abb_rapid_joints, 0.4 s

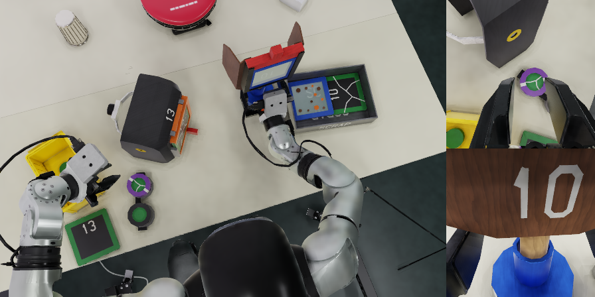R joints -47 -40 75 35 73 -39 -27, 424 -172 78, 100 0 -3, 0 -100 -1, 81. L joints -55 94 -44 -4 -53 31 -60, 280 199 171, 25 -58 -78, -90 -43 4, 27. Camera 81 20 955, 23 -7 -97, -28 -96 0
T_ROB_R: MoveAbsJ [-47.3,-39.8,75.2,34.7,73.3,-38.6,-27.2], vmax, fine, tool0;
T_ROB_R: g_MoveTo 81.2;
T_ROB_L: MoveAbsJ [-54.9,93.6,-44.1,-4.5,-53.2,30.7,-59.7], vmax, fine, tool0;
T_ROB_L: g_MoveTo 26.9;

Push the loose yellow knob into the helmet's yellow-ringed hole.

T_ROB_R: MoveAbsJ [-44.0,-45.0,77.9,24.1,68.8,-40.8,-35.0], vmax, fine, tool0;
T_ROB_R: g_MoveTo 81.8;
T_ROB_L: MoveAbsJ [-57.8,87.5,-49.3,10.7,-39.7,33.4,-64.0], vmax, fine, tool0;
T_ROB_L: g_MoveTo 25.8;
